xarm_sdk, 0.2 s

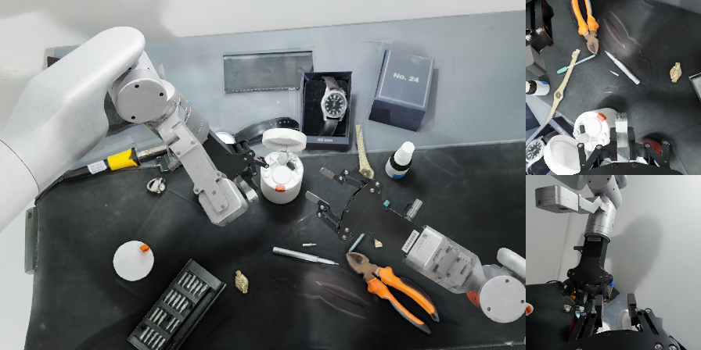R 363 -83 209, 59 80 13, 74 -59 32, 29. L 398 19 135, -28 -46 -84, -47 83 -30, 12. Camera 113 21 1066, 31 -3 -95, -10 -100 0
right.set_servo_cartesian([363.0, -82.5, 209.0, 68.0, -69.8, 164.6])
right.set_gripper_position(350)
left.set_servo_cartesian([398.1, 19.3, 134.9, -160.3, -26.6, -159.7])
left.set_gripper_position(141)

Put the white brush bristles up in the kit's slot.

right.set_servo_cartesian([363.0, -82.5, 208.9, 67.9, -69.8, 164.6])
right.set_gripper_position(341)
left.set_servo_cartesian([405.5, -6.6, 168.0, -154.3, -39.7, -155.9])
left.set_gripper_position(0)
